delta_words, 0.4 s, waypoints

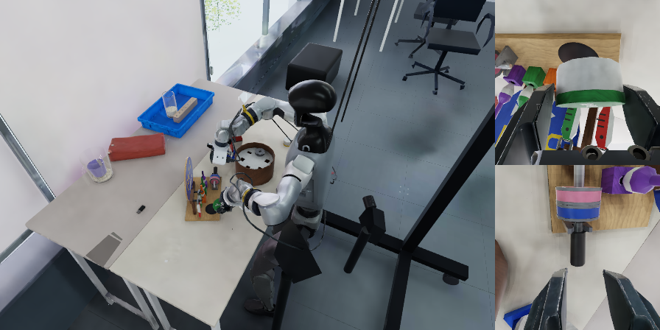R -119 880 905, -23 97 0, -97 -23 -2, 27. L -89 896 697, -46 83 31, -19 25 -95, 49. Camera 966, 1 70 71, 100 -1 0

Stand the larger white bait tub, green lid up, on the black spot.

R right 0 close 1 L left 17 up 3 away 15 tipnear 7 cw 12 tipleft 15 close 42
